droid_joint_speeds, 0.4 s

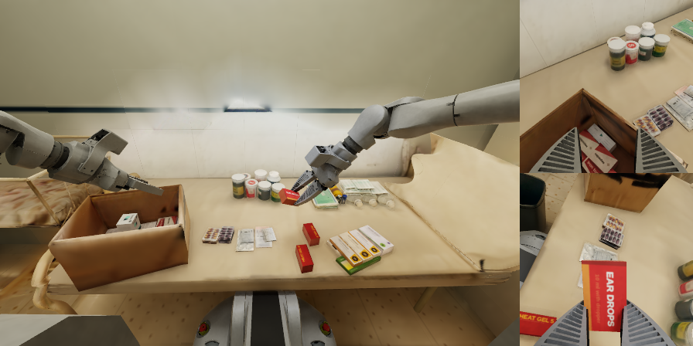R joints 33 -54 -132 -94 44 3 48, 319 -107 221, 16 55 -82, 92 22 32, 40. L joints 108 78 -46 -120 -67 68 -22, 275 366 288, 66 -27 -70, -48 -87 -11, 67. Base. Camera -243 23 604, 89 0 -45, 0 -100 0

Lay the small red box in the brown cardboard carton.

[-0.12, -0.22, 0.18, -0.51, 0.31, -0.23, -0.60, 0.69, 0.08, 0.34, 0.30, -0.09, 0.29, -0.84, -0.53, 0.45, 0.000, 0.000, 0.000]
